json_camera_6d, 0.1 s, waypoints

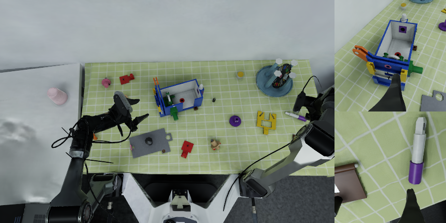R 641 9 933, 25 28 93, 40 -90 16, 39. L -102 -10 802, 73 -27 63, 52 81 -26, 64. Camera 999, -6 -33 -94
{"right": {"position": [0.641, 0.009, 0.933], "rotation": [-0.880, -0.333, 0.339, 0.404, -0.900, 0.164], "gripper": 0.039}, "left": {"position": [-0.102, -0.010, 0.802], "rotation": [0.437, -0.521, -0.733, 0.522, 0.811, -0.265], "gripper": 0.064}}

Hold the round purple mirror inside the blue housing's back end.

{"right": {"position": [0.649, 0.009, 0.933], "rotation": [-0.874, -0.336, 0.352, 0.409, -0.899, 0.157], "gripper": 0.040}, "left": {"position": [-0.102, -0.009, 0.802], "rotation": [0.437, -0.523, -0.732, 0.524, 0.809, -0.266], "gripper": 0.064}}
